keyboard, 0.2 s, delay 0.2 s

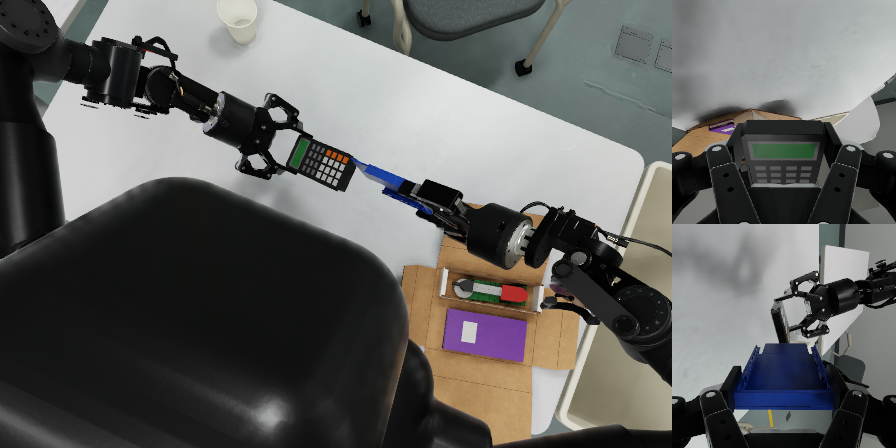R 113 768 165, -71 54 46, -45 -84 29, 72. L -64 908 277, 77 60 -21, 41 -21 89, 65. Camera 1047, 0 99 16, 100 0 0

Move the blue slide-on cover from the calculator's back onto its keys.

R> a1 r1 s1 i16 q12 l10 x11 L> a1 f1 x15
